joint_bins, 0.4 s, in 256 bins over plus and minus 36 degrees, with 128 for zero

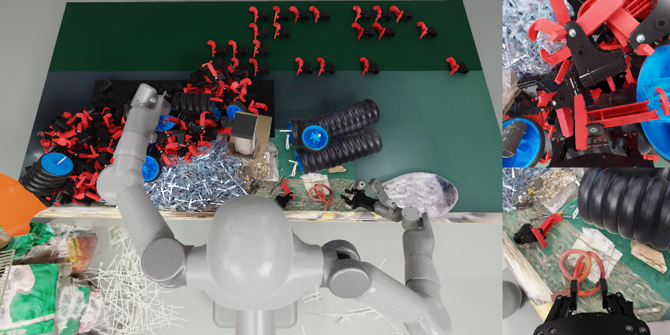R joints -49 57 23 -87 40 -6 60, 273 -387 132, 47 68 -56, 75 -64 -15, 27. L joints -79 34 83 -39 142 -55 59, 589 315 214, 18 -29 -94, 51 84 -16, 31. Camera 31 0 1281, 30 2 -95, 1 -100 -1

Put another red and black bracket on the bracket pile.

128 128 128 128 128 128 128 100 130 128 127 128 128 129 127 98
